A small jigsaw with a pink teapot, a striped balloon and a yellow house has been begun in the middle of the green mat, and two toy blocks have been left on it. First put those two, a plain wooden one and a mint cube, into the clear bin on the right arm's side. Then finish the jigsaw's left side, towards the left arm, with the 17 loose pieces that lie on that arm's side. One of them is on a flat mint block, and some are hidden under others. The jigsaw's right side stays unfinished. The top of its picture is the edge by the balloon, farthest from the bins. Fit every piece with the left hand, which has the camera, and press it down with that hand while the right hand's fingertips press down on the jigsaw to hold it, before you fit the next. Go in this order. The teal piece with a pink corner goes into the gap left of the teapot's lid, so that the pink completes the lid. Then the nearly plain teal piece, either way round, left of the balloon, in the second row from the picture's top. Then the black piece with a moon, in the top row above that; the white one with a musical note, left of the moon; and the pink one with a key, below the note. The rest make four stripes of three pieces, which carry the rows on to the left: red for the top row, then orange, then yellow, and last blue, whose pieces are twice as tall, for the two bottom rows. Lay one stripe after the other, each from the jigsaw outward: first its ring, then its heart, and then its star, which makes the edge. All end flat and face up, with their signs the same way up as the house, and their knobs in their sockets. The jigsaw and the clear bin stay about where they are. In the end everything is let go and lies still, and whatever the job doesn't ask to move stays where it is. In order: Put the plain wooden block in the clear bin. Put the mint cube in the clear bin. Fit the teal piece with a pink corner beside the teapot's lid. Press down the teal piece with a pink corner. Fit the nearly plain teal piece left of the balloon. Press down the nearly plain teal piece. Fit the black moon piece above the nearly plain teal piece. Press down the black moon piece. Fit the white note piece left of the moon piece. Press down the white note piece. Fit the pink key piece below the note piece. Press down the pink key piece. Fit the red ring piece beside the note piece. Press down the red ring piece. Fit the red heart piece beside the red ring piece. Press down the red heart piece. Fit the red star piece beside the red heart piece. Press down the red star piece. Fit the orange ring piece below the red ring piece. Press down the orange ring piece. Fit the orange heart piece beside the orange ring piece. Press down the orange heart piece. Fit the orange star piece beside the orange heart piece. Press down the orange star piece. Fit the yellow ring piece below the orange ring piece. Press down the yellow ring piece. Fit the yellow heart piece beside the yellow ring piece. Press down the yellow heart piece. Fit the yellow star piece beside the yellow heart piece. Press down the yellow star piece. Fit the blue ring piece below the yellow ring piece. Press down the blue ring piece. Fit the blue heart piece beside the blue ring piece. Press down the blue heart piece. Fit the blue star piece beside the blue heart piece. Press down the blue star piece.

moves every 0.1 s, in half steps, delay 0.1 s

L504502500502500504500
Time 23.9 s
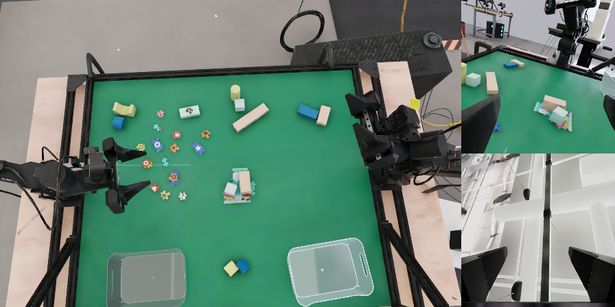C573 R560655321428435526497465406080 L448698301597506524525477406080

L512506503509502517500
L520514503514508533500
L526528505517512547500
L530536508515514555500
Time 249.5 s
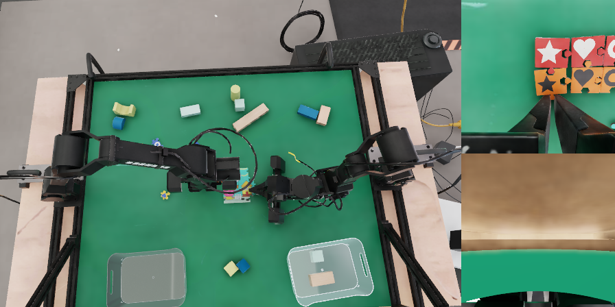C573 R511740295409542506493500400000 L479742298500600499600500505003

R506510500
R506512502
R506512502
R508512502
R508512500
R506512500
R506510502
R506510502
R508512500
R506512500
R506510500 L498500500501504490496
R506510502 L498496500501508482500
R508512502 L498498500503510478500
R506510500 L498496500503512478500
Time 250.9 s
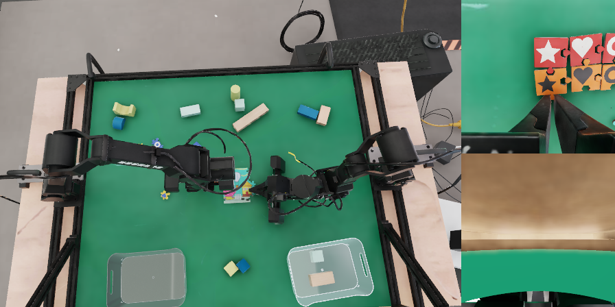C573 R511740295409542506493500400000 L478741298507600499600493502003

R506512500 L500498500503508486500
R506512500
R508512500
R508512500
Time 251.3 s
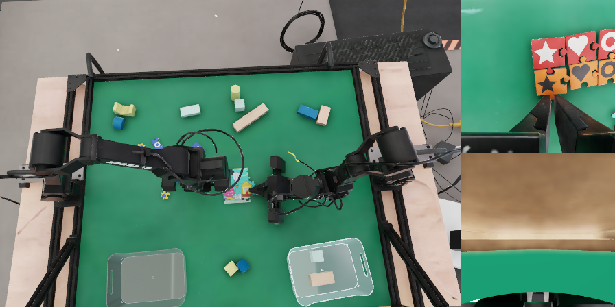C573 R511740295409542506493500400000 L478741298515599500599485497003

R506510502
R506510502
R506512500
R508510500
R508512500
R506512500 L502500500500498500498
R506512502 L504500498498496500498
R506510500 L504500498
R508512500
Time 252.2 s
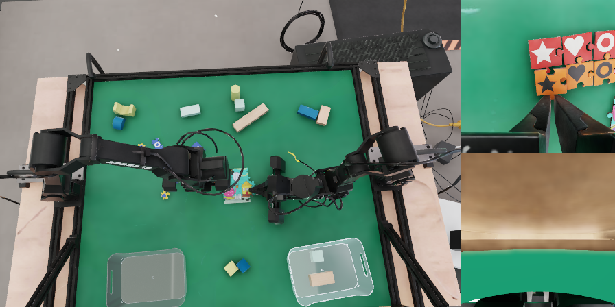C573 R511740295409542506493500400000 L479741298516599500599484499003

R508512500
R506512502
R506512502
R506510500
R508512500
R506510500
R506512500
R506512502
R506510502 L498500502
R508512502
R506510500 L498502500499500510498
R508512500 L498502500499500518498
R506512500 L500502502499500522498
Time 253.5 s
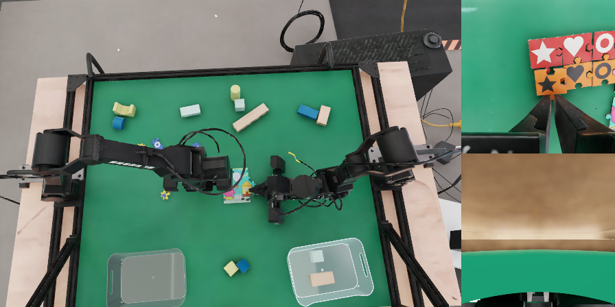C573 R511740295409542506493500400000 L479741298512599500599488499003

R506512500 L500502500499500522498
R506510502 L500500500499500514498
R508512500
R508512500
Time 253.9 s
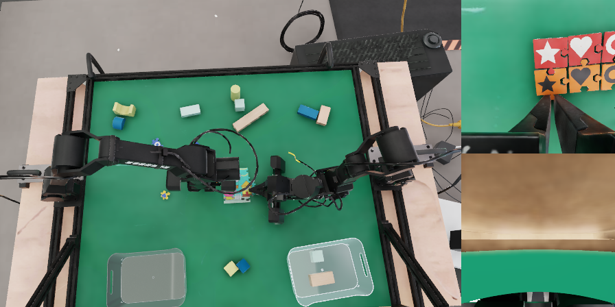C573 R511740295409542506493500400000 L479742298499600499600501499003

R506512500
R506512502
R506512502
R508512500
R508512498
R506512500
R506512500 L502500502
R508512502
R508512500 L500500502500498500514
R506512500 L500500498500500500509
R506512500 L500500500500500500506
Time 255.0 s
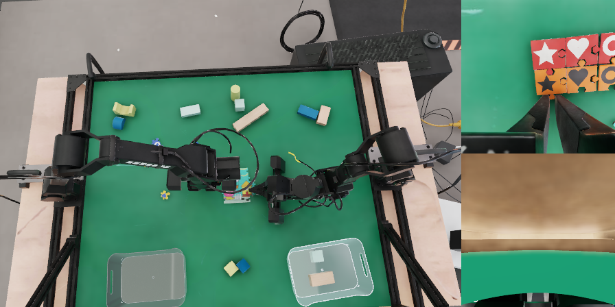C573 R511740295409542506493500400000 L479742298500600499600500499009

R506512502
R508512502
R508512502
R506512500
R506510500
R506510500
R508512500
R508512500
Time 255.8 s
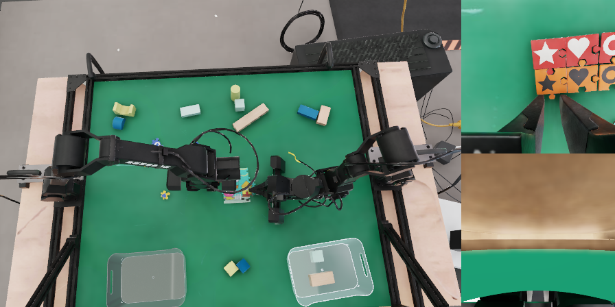C573 R511740295410542506493500400000 L479742298500600499600500499012

R506510500
R506512502
R506512500
R508512500 L500494500
R506510500 L502490500
R506512502 L500492506500500500495
R506512500 L499496510500500500495
R506510502 L501498512
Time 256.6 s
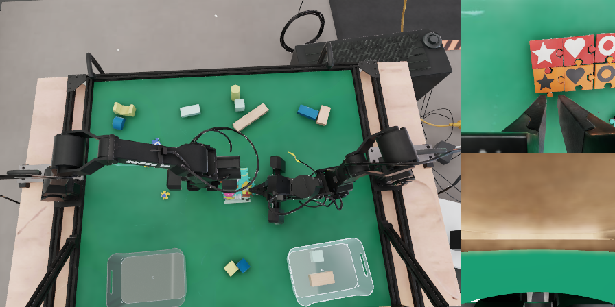C573 R511740295409542506493500400000 L479740299500600499600500499007

R506512500 L501498512
R508512502 L499498510
R506510500 L500500508
R506510500 L500500508500500500496
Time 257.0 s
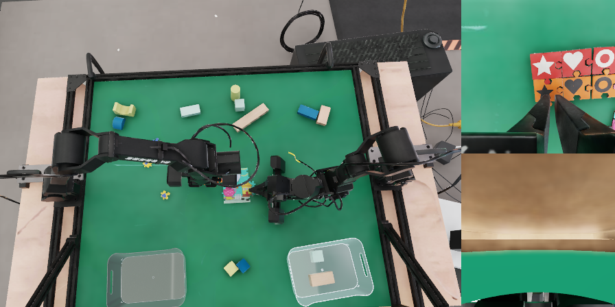C573 R511740295409542506493500400000 L479740301500600499600500499004

R506510500 L498502508
R506510500 L498504506
R506512502 L498506502
R506512500 L498508500
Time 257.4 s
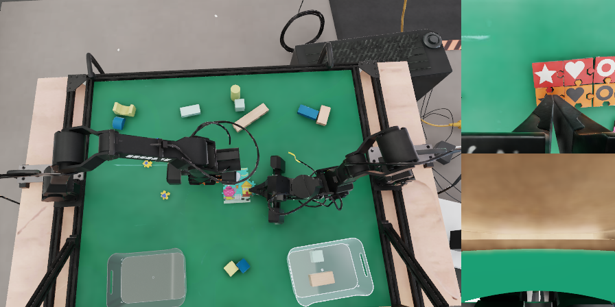C573 R511740295410542506493500400000 L479740303500600499600500500000

R508512500 L496510500
R506512500 L496510500
R506512502 L496512500
R506510500 L496508502
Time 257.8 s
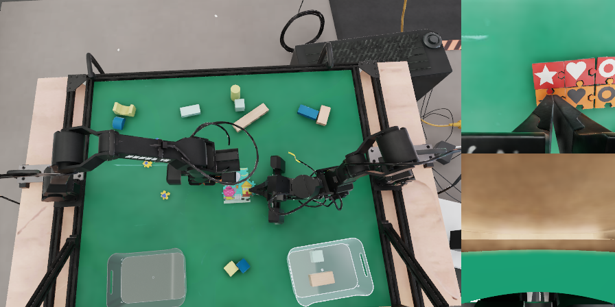C573 R511740295409542506493500400000 L479741302501600499600499499000

R508512500 L496506500
R506512500 L498506500
R508512502 L496506500
R506510502 L496506500
R506512500 L496508500
R506510498 L496508500
R508510500 L496506500
R508512500 L496506500
R506512502 L498506500
R506512500 L496506500
R506512500 L498506500
R508512500 L496508500
R508512502 L496506500
R506510502 L496506500
R506512502 L496508500
R506510500 L496508500
R508512500 L496508500
R508512500 L498498500
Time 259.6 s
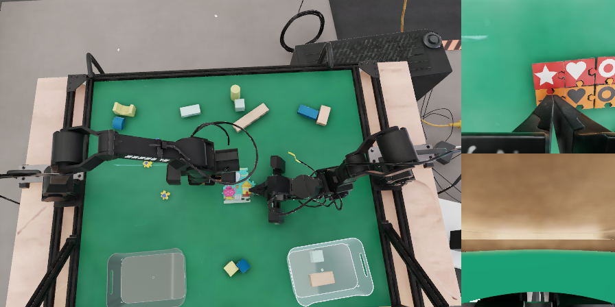C573 R511740295409542506493500400000 L479741302501600499600499499000

R506510500 L500490502
R506510502 L500480500500500502537
R506512500 L496472500500500500537
R506510500 L496480500500500500529
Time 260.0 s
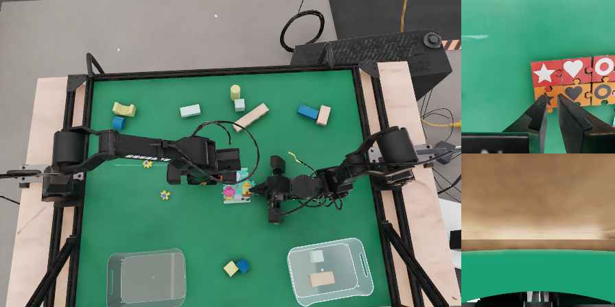C573 R511740295409542506493500400000 L479739302500600499600500499018

R506512502 L498494500500500500509
R508512500
R506510500
R506512500
R506510500
R506512500
R508512500
R508512500 L494498508500498500500
R506512500 L477496527500490500500
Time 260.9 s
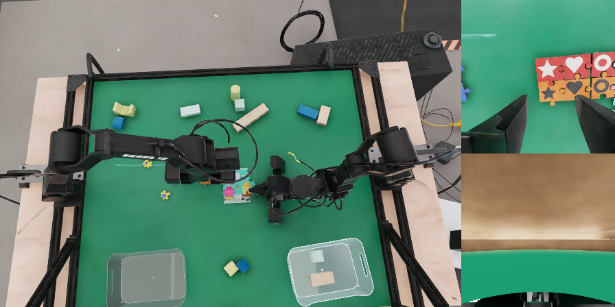C573 R511740295409542506493500400000 L478738303500600499600500499037

R506512502 L451494553500480500500
R506510502 L426494574500470500500
R508512500 L403496581500464500500
R506510500 L388498576500460500500
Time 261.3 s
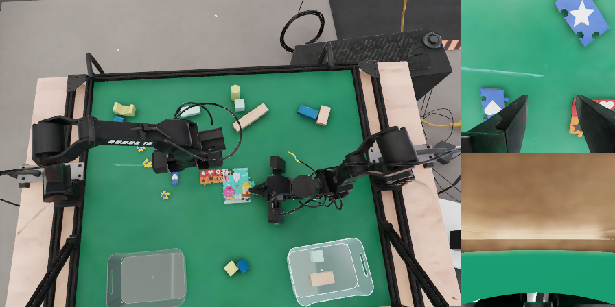C573 R511740295409542506493500400000 L467736314500600499599500514037

R506510500 L378504567500458500500
R506510500 L375510553500458500500
R506512502 L386512538500462500500
R508512500 L399514523500466500500
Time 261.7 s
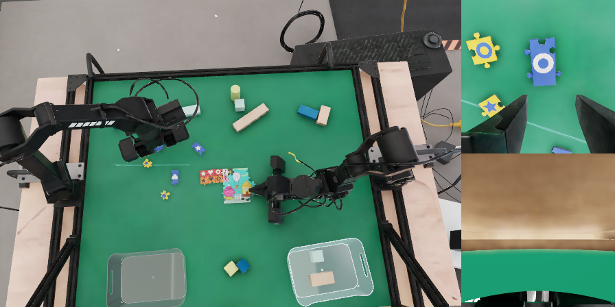C573 R511740295410542506493500400000 L443737326500600499591500542037

R506510502 L423512512502474500500
R508512502 L454508505502486500500
R506512500 L482502501
R506512500
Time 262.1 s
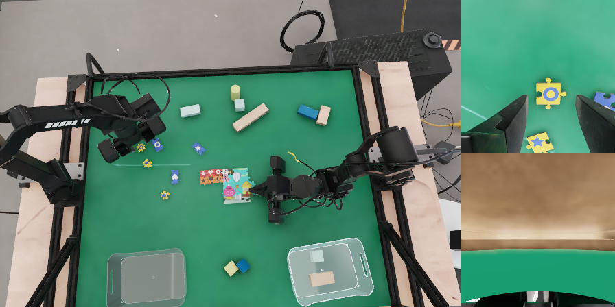C573 R511740295410542506493500400000 L430739328500600499583500555037

R506512500
R508512500
R506510500
R508512500
R506510502
R506512500
R506512502
R506512500
R508512502
R508512500
R506510502
R506510500 L500504502
R506512500 L502508500
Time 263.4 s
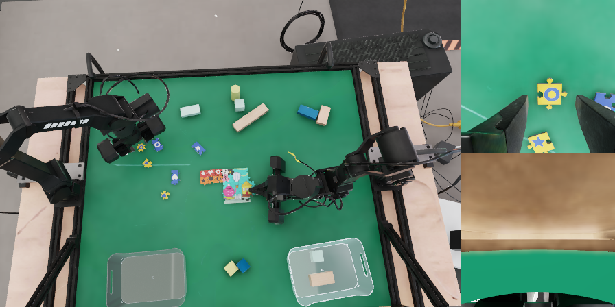C573 R511740295409542506493500400000 L430739328501600500583500555037

R508512500 L500512500
R508512502 L500512500
R506512502 L498510500
R506512502 L498510500
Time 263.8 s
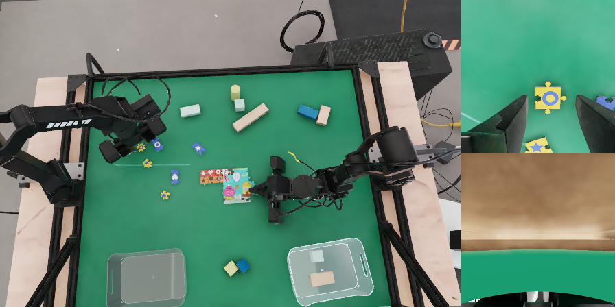C573 R511740295409542506493500400000 L430741328501600500583499555037

R506510500 L500510500
R506510500 L500508500
R508512500
R508512500
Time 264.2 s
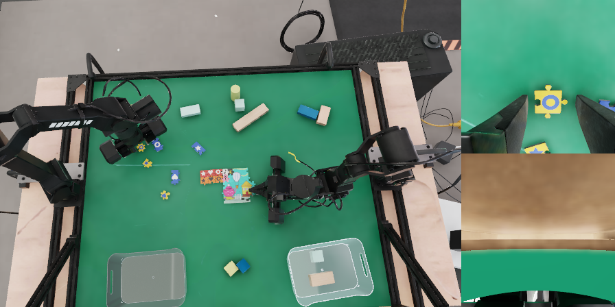C573 R511740295410542506493500400000 L430742328501600500583499555037

R508512502
R506510500
R506510502
R506510502
R506512502
R506512500
R506510498
R508512500 L500500500
R508512500 L498500500500498500482
R506512502 L498502500500498500482
R506512500 L498502496498500500488
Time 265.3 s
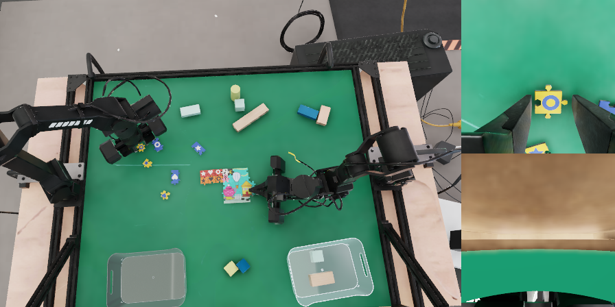C573 R511740295409542506493500400000 L430742328501600500583500555027

R506512502 L500500500498500500495
R508512500 L500500500500500500495
R506510502 L500500500500500500495
R506512502 L502484500500500500505
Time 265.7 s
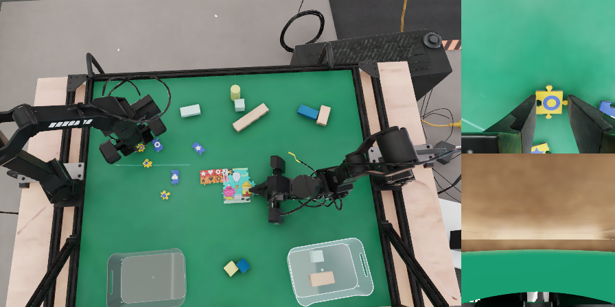C573 R511740295409542506493500400000 L430742328501600499583500556024

R506510500 L500468500
R508512500 L502474500
R508512500 L498492500
R506510502
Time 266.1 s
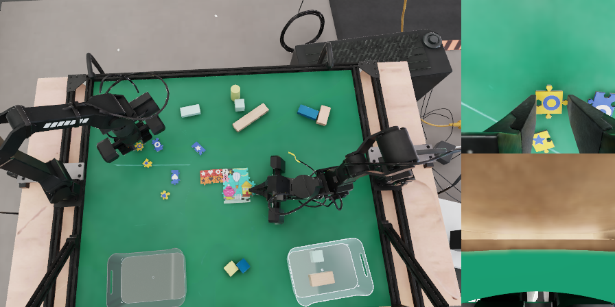C573 R511740295409542506493500400000 L430738328500600499583500555024

R506512502
R506512500
R506512500
R508512500
R508512500
R506510502
R506512502 L508498500
R506510500 L526492501500506500500
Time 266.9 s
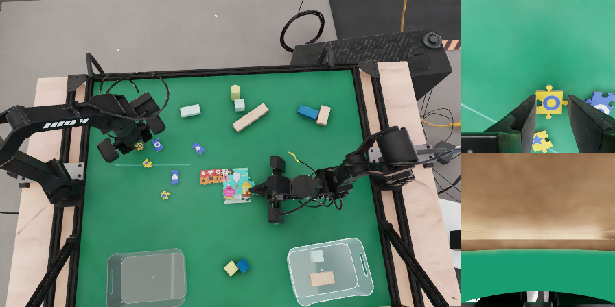C573 R511740295409542506493500400000 L430738328501600499583500555024

R506510500 L552488499500512500500
R506510500 L576486498500518500500
R508512502 L599486489500522500500
R506510500 L613488478500526500500
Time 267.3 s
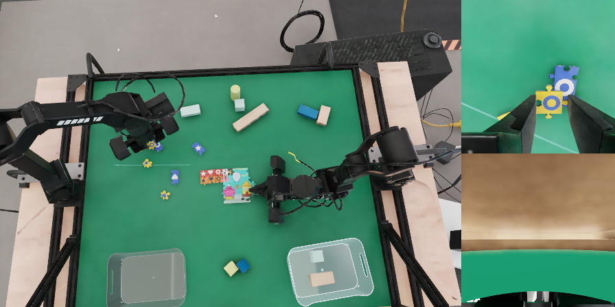C573 R511740295409542506493500400000 L442736328501600499588499547024

R506512500 L624490465500528500500
R506512500 L625496449500530502500
R506510500 L624502435500530500500
R508512502 L614508424500530500500
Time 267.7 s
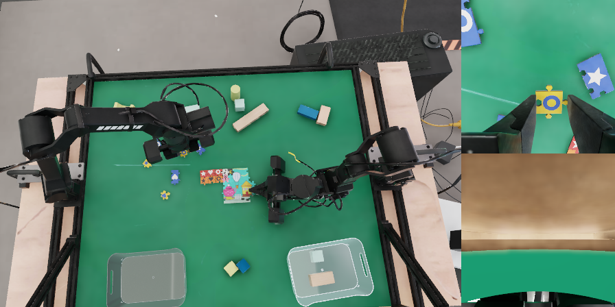C573 R511740295409542506493500400000 L467735320501600499596499529024

R508512502 L603514419500528500500
R506510500 L586516421500524500500
R506510498 L566516425500520500500
R506510500 L545514440500516502500
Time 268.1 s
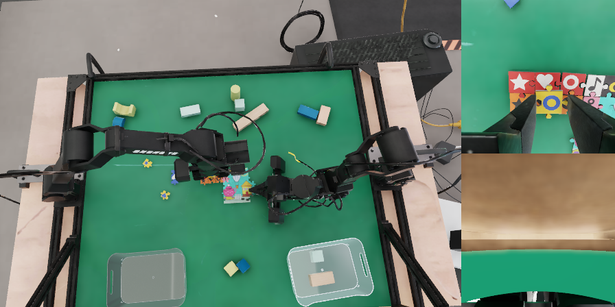C573 R511740295410542506493500400000 L486738304501600499599499510024

R508512502 L526508465500508502500
R508512502 L511504487
R506510500
R506512500 L500504500
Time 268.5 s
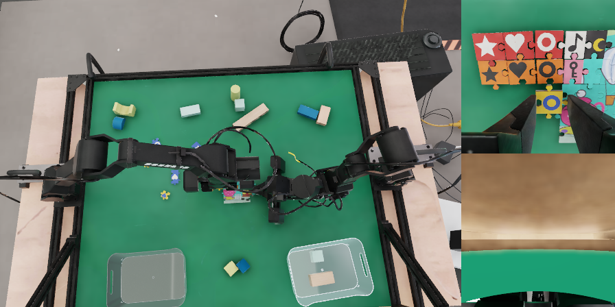C573 R511740295409542506493500400000 L491739298500600499600501505024

R506512502
R508512502
R508512500
R506510500
R506512500
R506512502
R508512500
R508512500
R508512500 L498504500500502500500
R506510500 L500508500
R506512502 L500510500500504500500
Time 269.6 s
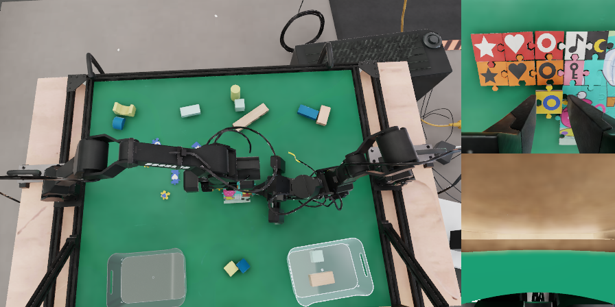C573 R511740295409542506493500400000 L490740298499600499600501505024

R506512500 L502506500
R506510500
R508512500
R508512500
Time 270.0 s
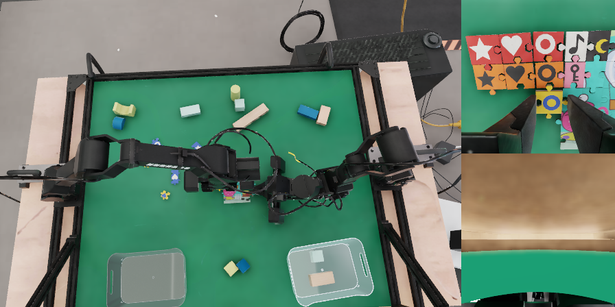C573 R511740295409542506493500400000 L491741298499600499600501503024

R506510502
R506512500
R506512500
R506510500
R508512502
R508512502 L500498500500502500500
R506512500 L500498500500504500500
R506512500
R508512500
R508512500
R506512500
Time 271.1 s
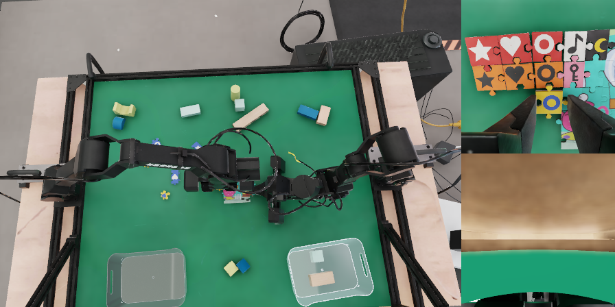C573 R511740295409542506493500400000 L491741298499600499600501502024

R506512500
R508512502
R506510502
R506510500
R506510500
R506512500 L500500500500500500514
R508512500 L500500500500500500507
R508512500
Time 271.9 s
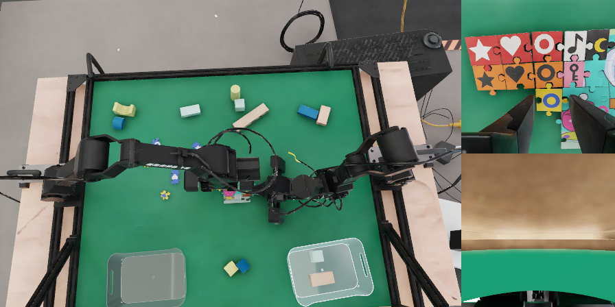C573 R511740295410542506493500400000 L491741298499600499600501502030

R506512500
R506510502
R506510502
R508512500
R508512498 L498496500
R506512500 L498494500
R508512502 L498496500500500500469
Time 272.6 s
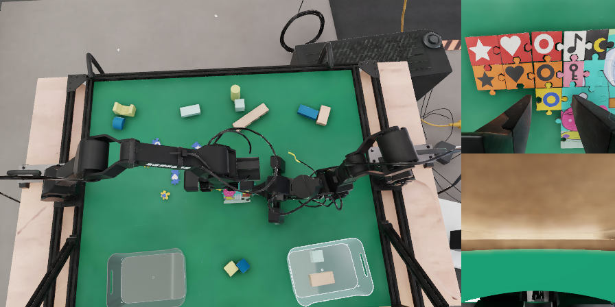C573 R511740295410542506493500400000 L491740298500600499600500502031

R508512500 L498498500500500500469
R506510500 L498504500500500500482
R506512500 L496510500
R508512500 L498510500
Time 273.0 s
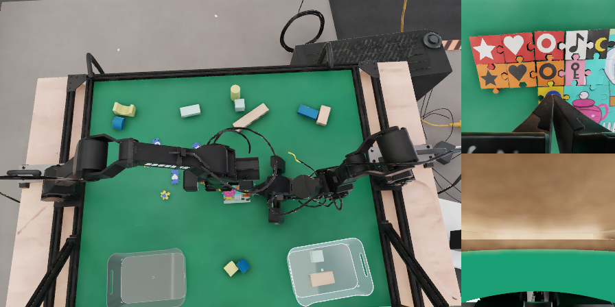C573 R511740295410542506493500400000 L490740298499600499600501502000

R508512500 L498510500
R506512500 L498510500
R506512502 L496512500
R506510500 L496512502
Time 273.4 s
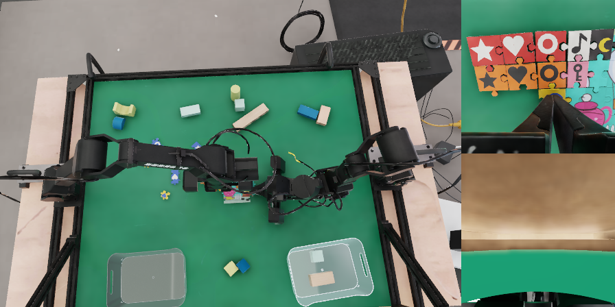C573 R511740295409542506493500400000 L490741298500600499600500502000

R508512502 L496510500
R508512502 L496508500
R506510500 L496508500
R506510500 L496508500
R506512500 L496510502
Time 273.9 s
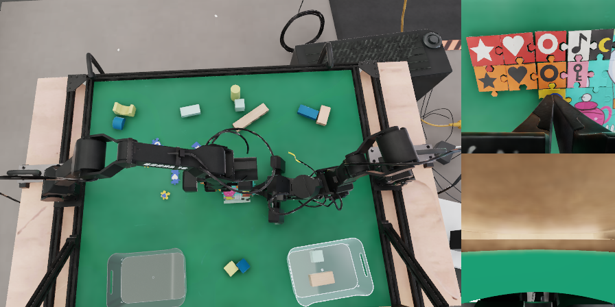C573 R511740295409542506493500400000 L490741298501600499600499502000

R506512500 L496508500
R508512500 L498508500
R508512502 L496510500
R506512500 L496508500
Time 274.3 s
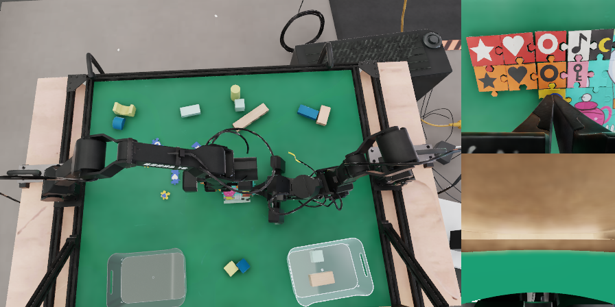C573 R511740295409542506493500400000 L490741298501600499600499502000

R506512502 L498498500
R506512500 L502488500
R508512500 L498480500500500502539
R508512500 L496472500500500500539
R506510500 L496484500500500500530
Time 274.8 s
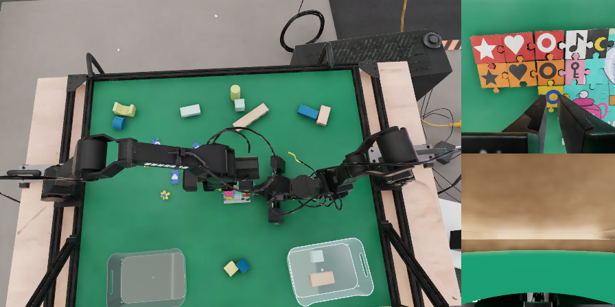C573 R511740295409542506493500400000 L490739298500600499600500502019

R506510502 L500492502500500500509
R506510502
R508512500
R506512500
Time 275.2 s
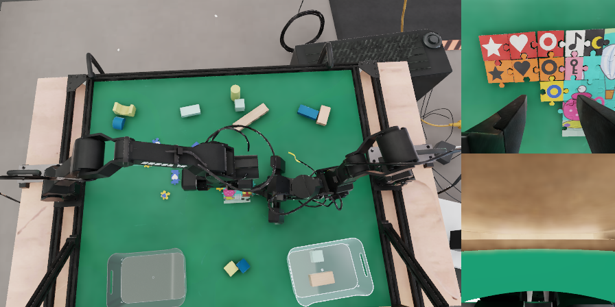C573 R511740295410542506493500400000 L490737298500600499600500502038

R506512500
R506510500
R506510502
R506510502 L496500498500502500500
R506512500 L484498495500506500500
R506512500 L464496492500512500500
R506512500 L449494487500518500500
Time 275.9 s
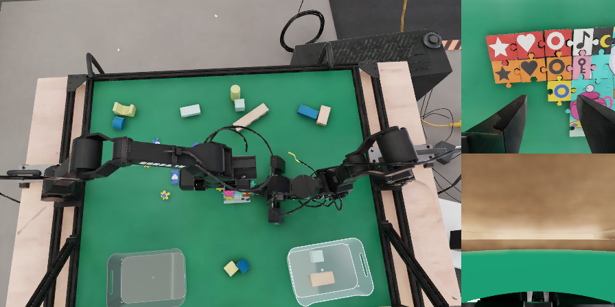C573 R511740295409542506493500400000 L487737298499600499600501499038

R508512502 L435496484502522500500
R508512502 L423496486502526498500
R506512500 L415500485500528498500
R506510502 L409508487500526500500
